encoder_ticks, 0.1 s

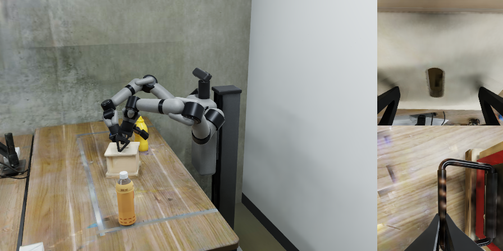R joints 45 161 68 -97 54 -49 -72, 449 -55 66, -32 27 -91, 29 94 18, 6. L joints 38 145 87 -113 5 -52 -55, 475 76 139, 31 -10 -95, 28 96 -1, 89. Torso joints 557. Base. Camera 658 1714 832, -28 -90 -34, -95 30 0
2561,3874,2826,949,2657,1490,1232,6,2484,3696,3038,765,2103,1460,1422,89,557,0,0,2048

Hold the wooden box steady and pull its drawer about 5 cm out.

2560,3845,2819,932,2644,1482,1228,0,2485,3702,3029,766,2111,1456,1417,89,557,0,0,2048
